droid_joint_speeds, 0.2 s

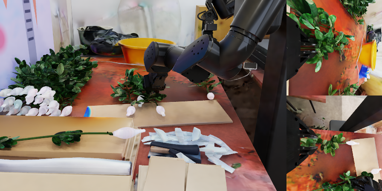R joints 91 -41 -46 -134 17 -4 59, 77 -391 117, 1 26 -97, 100 -3 0, 30. L joints -28 11 -71 -89 19 43 -16, 334 -187 30, 12 -70 -71, -98 -18 0, 17. Camera 319 1005 452, 4 -94 -34, -100 -4 0

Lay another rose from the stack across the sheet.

[0.00, 0.00, 0.00, 0.00, 0.00, 0.00, 0.00, 0.71, -0.01, 0.01, 0.02, -0.03, 0.01, 0.03, 0.00, 0.81]
